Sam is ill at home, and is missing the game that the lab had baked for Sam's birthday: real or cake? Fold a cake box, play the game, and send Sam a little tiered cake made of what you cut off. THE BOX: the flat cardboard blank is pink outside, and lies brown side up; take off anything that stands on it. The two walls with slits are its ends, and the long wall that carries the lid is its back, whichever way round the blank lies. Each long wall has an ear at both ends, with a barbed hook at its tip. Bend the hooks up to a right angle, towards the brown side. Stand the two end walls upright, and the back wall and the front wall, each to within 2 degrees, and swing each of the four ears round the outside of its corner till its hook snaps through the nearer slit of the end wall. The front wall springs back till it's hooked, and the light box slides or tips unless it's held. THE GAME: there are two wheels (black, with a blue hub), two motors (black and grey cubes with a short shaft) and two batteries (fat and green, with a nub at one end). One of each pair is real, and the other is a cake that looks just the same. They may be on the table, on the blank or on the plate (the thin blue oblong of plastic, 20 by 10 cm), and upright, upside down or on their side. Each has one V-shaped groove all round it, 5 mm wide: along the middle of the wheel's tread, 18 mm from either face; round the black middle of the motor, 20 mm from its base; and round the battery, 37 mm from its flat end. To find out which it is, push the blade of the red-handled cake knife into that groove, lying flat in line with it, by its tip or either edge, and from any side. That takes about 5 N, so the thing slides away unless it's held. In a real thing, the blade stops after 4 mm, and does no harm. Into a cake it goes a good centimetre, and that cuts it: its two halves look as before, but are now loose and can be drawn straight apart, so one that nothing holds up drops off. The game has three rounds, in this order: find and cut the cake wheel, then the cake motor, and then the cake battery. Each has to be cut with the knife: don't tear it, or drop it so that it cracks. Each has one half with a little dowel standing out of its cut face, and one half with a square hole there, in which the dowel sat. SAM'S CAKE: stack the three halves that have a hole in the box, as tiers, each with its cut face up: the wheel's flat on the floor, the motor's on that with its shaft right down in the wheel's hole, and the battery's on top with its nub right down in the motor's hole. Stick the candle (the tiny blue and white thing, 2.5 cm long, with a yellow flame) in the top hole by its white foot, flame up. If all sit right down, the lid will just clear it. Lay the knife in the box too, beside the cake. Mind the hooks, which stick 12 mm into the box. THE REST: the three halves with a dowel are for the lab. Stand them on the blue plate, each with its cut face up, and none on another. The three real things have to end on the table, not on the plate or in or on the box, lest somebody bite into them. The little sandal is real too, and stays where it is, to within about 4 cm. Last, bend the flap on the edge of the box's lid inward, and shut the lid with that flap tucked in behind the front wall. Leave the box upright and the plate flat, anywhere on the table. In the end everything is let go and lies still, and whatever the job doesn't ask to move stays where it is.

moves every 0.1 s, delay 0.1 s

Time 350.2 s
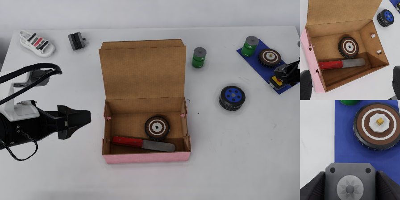C560 R593657362470580552588502547042 L463611304558565549581446475075

R480487489496510512490 L535475488495508479492
R476485486495512515490 L540472486495509477492
R472482483494515518490 L545466485495511474492
R470481482494516519490 L547463485494511472495
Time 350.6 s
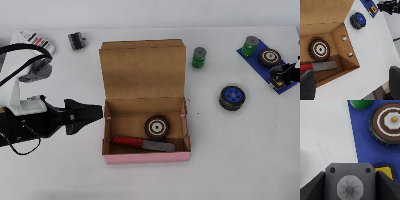C560 R587652358468578553593516534042 L472606302571555544569432473067

R469481481493516520490 L546461486494510471500
R468481481493516520490 L545460486495510470500
R468481481492516521490 L538463487495509473500
R468482481492515521490 L532468487496508477500
